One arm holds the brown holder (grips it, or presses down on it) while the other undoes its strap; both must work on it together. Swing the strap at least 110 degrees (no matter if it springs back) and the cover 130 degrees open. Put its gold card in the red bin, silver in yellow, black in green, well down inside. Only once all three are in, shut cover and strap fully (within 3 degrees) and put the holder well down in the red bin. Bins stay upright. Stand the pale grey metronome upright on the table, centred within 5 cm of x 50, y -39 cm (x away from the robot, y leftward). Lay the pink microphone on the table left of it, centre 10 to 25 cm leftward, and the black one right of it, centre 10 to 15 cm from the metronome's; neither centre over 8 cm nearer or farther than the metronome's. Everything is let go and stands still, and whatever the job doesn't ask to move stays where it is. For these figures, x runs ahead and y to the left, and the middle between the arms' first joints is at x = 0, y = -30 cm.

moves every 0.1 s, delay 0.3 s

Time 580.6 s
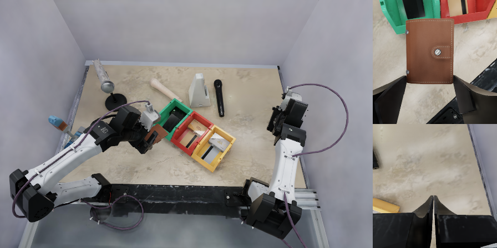C561 R597696358521568570595502469002 L468705344541582539569500428078

L543490515498491503490
L542492514497491503490
L539493513497492504490
L527493510498493503490
L521493508498494503490
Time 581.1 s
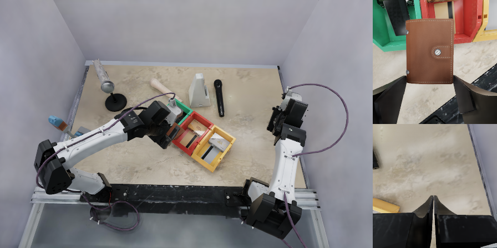C561 R597696358521568570595502469002 L487705348535586537573500432078

L516493507499494503490
L517492508499495503490
L516495507499496503490
L512495506499496503490
L509495506500497502490
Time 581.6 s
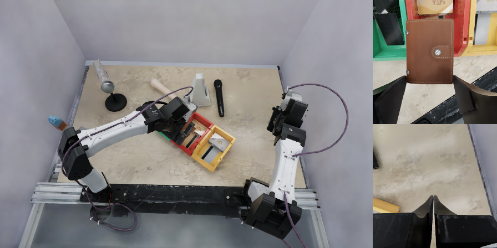C561 R597696358521568570595502469002 L498705350530589535577500436078

L508494505500497502490
L508494505500497502490
L508493505500497502490
L508494505
L504495505
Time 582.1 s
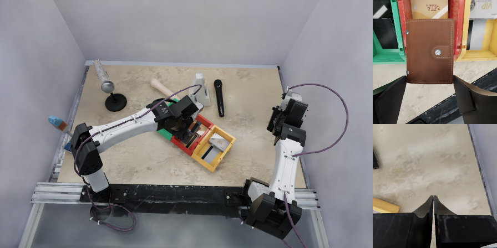C561 R597696358521568570595502469002 L502706351527590534578500437078

L501495505
L499494505
L499494505
L500494505
L500494505
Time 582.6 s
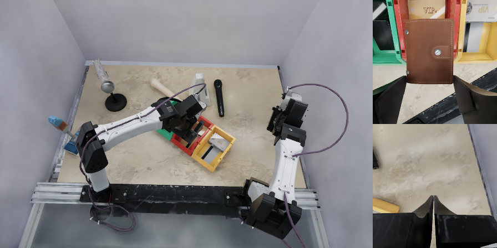C561 R597696358521568570595502469002 L504706351526591533578500438078

L500494505
L500494505
L500494505
L500494505
L500494505
L500496503
L499499502
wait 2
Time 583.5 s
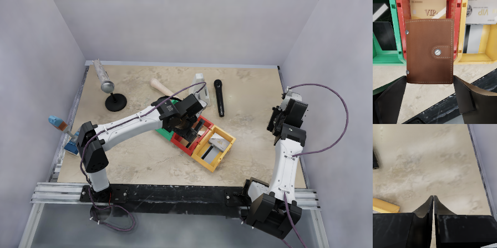C561 R597696358521568570595502469002 L505704352526590535579501439078

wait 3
L498507498495500504490
L497514496490500508490
L496521494486500510490
L494526490483500512490
L491526489486500509490
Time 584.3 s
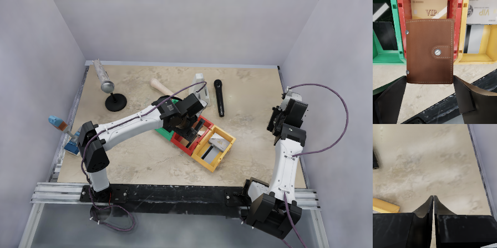C561 R597696358521568570595502469002 L505705352523591533579502439078

L491524491490500505490
L492522493493499502490
L493525495495499500490
L495519497496499499490
L498518499497499498490
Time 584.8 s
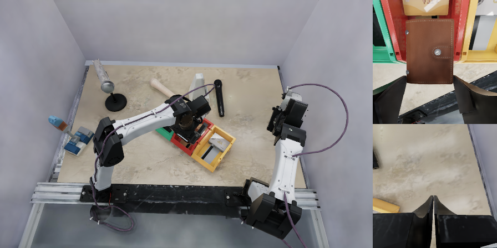C561 R597696358521568570595502469002 L505714350512597523578505438078

L499515501498499497490
L499516500498499498490
L498516500
L500514501
L500513502
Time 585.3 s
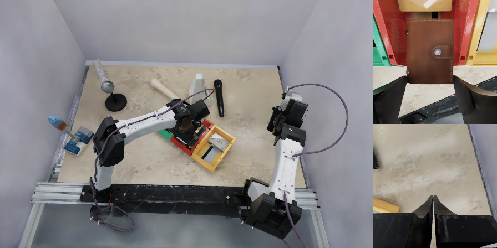C561 R597696358521568570595502469002 L504720350512597521578504438078

L499516502497500499490
L498517502497500500490
L497516501497500500490
L497513500497500500490
L496511499497500500490
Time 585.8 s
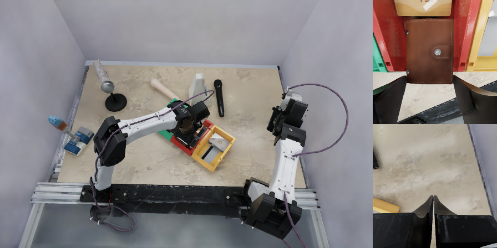C561 R597696358521568570595502469002 L505722351513597522579504438078

L495509499497500500490
L495509498496500500490
L494509498496500500490
L494509498496500501490
L494509498496500501490
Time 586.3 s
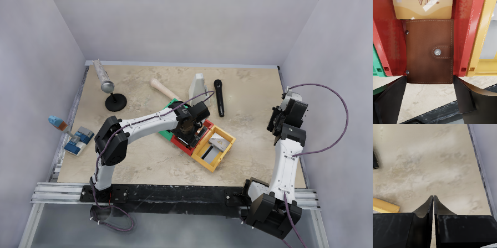C561 R597696358521568570595502469002 L506723352513596523579503438078

L494509497496500501490
L495509497497500501490
L494509497496500501490
L494509497496500501490
L495509497497500501490
L495508497497500501490
L494509497496500501490
L495509497496500501490
L495508497497500500490
L495508497497500501490
L495508497497500501490
L495508497497500501490
L494509497496500501490
L495508497496500500490
L495508497497500501490
L495507498497500500490
L496506498
L496506498
L496505498
L497505499
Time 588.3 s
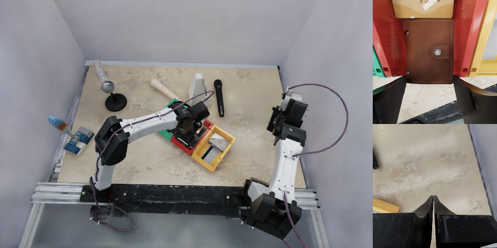C561 R597696358521568570595502469002 L505724351513597522579503439078

L497504499
L498502499
L498502499
L498502499
R500500500500500500517 L498502499
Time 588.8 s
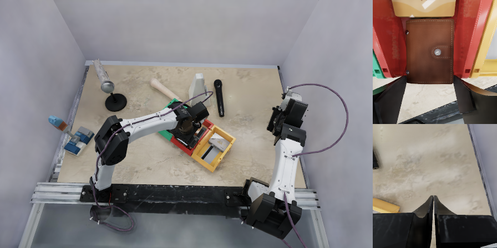C561 R597696358521568570595502469002 L505725351513597521579503439078

R500500500500500500517 L498502499
R500500500500500500513 L498502499
L498502499
L498502499
hold
hold
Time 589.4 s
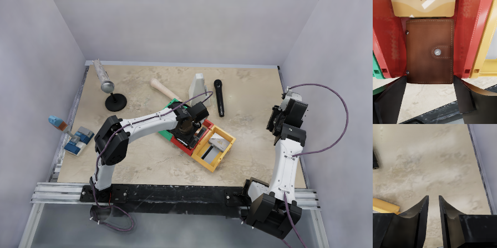C561 R597696358521568570595502469019 L505725351513597520579502439078

R500500500500500500517 L500499500500501500509
R500500500500500500517
R500500500500500500513
hold
hold
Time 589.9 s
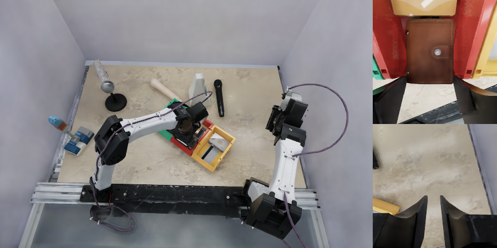C561 R597696358521568570595502469035 L505726351513597520579502439078

hold
hold
R500500500500500500517 L500499500500500500514
R500500500500500500517 L500499500500500500506
R500500500500500500512 L500499500500500500505
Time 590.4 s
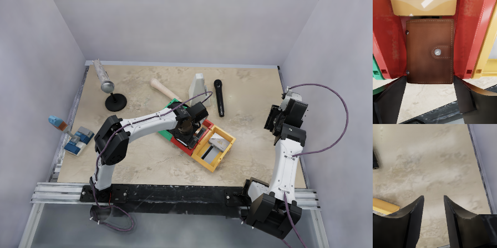C561 R597696358521568570595502469036 L505726351513597519579502438078

hold
hold
hold
R500500500500500500517 L500490499
R500500500500500500517 L499481498501500499500
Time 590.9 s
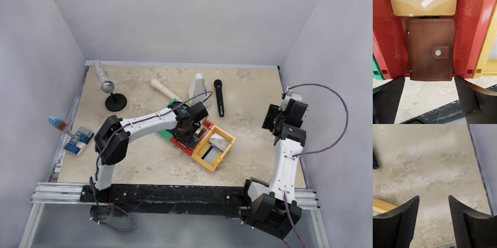C561 R597696358521568570595502469052 L505726351513597519579502438085

R500500500500500500529 L499470497502500498500
R500500500500500500518 L499460497504500497500
R500500500500500500513 L497451495507500495500
L495446493509500493500
L494449493510499492500
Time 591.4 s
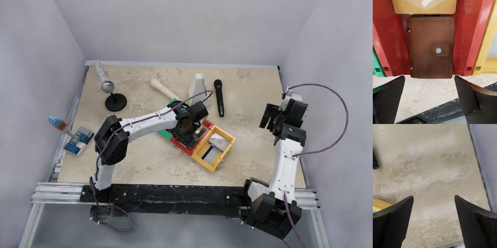C561 R597696358521568570595502469085 L504723351512597519579502438085

L495456492510500493500
L495467491508499496500
L494478491507499498500
L493484492506499499500
L493485493505498499500
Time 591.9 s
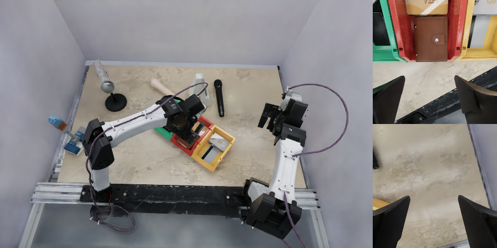C561 R597696358521568570595502469085 L503707350522594527578499438085

L495483494506498498500
L496482495506498497500
L496482494506498497500
L496484495505499497500
L497487496504498498500
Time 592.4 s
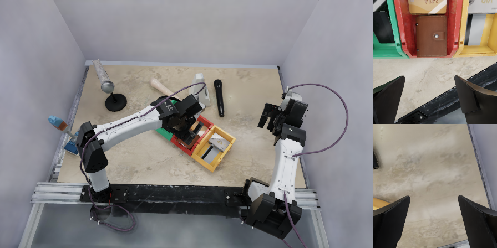C561 R597696358521568570595502469085 L502704348523592530578500438085

L498490496504499499500
L498493497503499499500
L498493497503499499500
L498493497503498499500
L499493497503499499500
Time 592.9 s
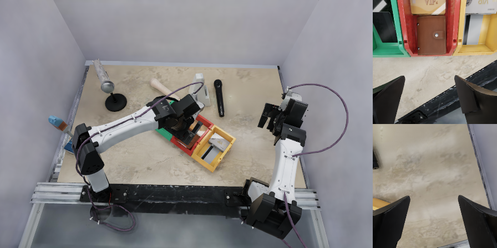C561 R597696358521568570595502469085 L501702348525592532578500438085

L499493497503499499500
L499493497503499499500
L499493497503498499500
L499493497503499499500
L499493497503499499500
L498494498502499499500
L498495498
L499495498
L499495498
L499494498
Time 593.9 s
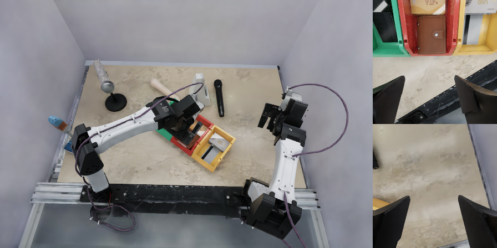C561 R597696358521568570595502469085 L501701347525591532578501438085

L499495498
L499495498
L499495498
L499494498
L499495498
L499495499
L499496499
L499497499
L499497499
L499497499
L499497499
L499497499
L499497499
L499498499
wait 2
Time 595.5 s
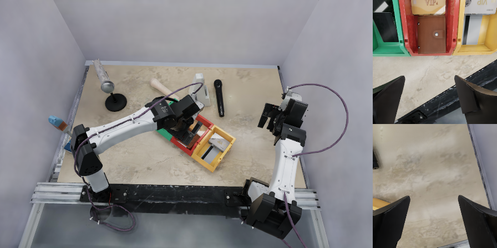C561 R597696358521568570595502469085 L501700347525591534579501438085

hold
hold
hold
hold
hold
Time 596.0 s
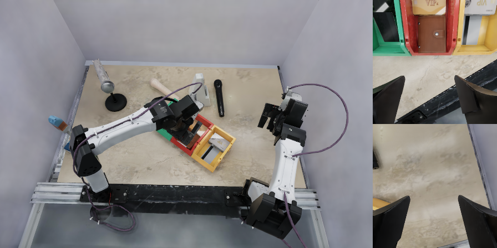C561 R597696358521568570595502469085 L501700347526590534579501438085

done
